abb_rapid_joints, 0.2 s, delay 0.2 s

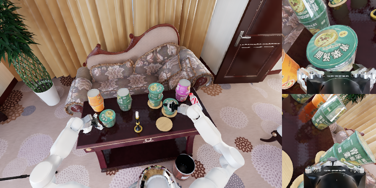R joints -4 37 -21 82 13 1 -42, 706 -178 131, 65 62 -43, 66 -17 74, 0. L joints 145 24 -100 -75 -47 5 45, 638 338 52, 51 -49 -70, -85 -41 -33, 102. Camera -86 43 1111, 69 -3 -72, -8 -100 -3
T_ROB_R: MoveAbsJ [-3.7,36.9,-21.2,81.8,13.1,0.7,-42.3], vmax, fine, tool0;
T_ROB_R: g_MoveTo 0.0;
T_ROB_L: MoveAbsJ [145.1,23.8,-99.7,-75.4,-47.1,4.9,45.5], vmax, fine, tool0;
T_ROB_L: g_MoveTo 101.9;

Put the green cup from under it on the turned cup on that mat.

T_ROB_R: MoveAbsJ [-5.5,36.8,-22.1,85.7,11.7,-1.3,-39.8], vmax, fine, tool0;
T_ROB_L: MoveAbsJ [146.1,29.8,-100.4,-77.7,-48.0,5.7,44.0], vmax, fine, tool0;
T_ROB_L: g_MoveTo 102.8;
